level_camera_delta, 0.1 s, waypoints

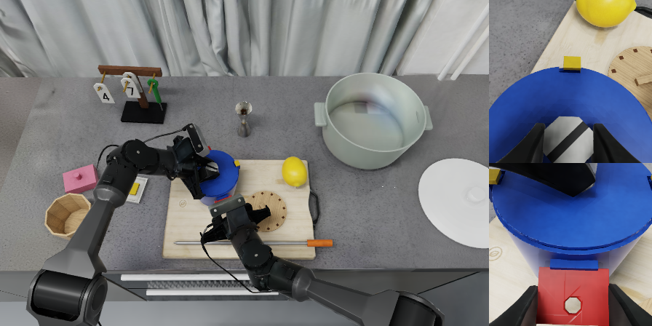R -51 779 310, -34 56 76, 91 1 41, 44. L -87 736 391, 64 72 27, 37 1 -93, 28. Camera 870, -1 87 48, 100 1 0

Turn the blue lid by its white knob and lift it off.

R492500502505500501493 L500500500500499500494
